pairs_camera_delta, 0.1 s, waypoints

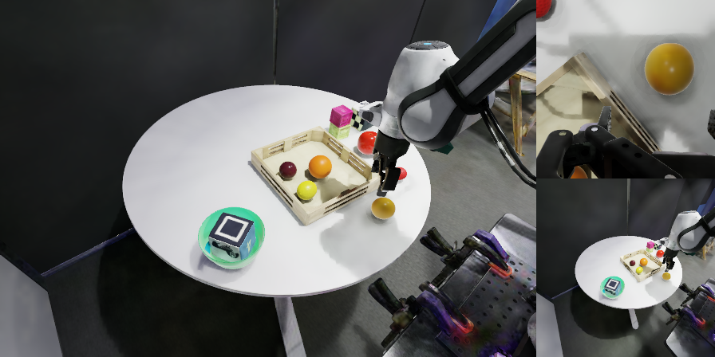R 287 14 738, 1 74 67, -11 67 -73, 88. Camera 622, 1 -71 -70

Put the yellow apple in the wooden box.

position x=+27 y=+25 z=-14 rotation rx=+1.9 ry=-0.3 rz=+1.0
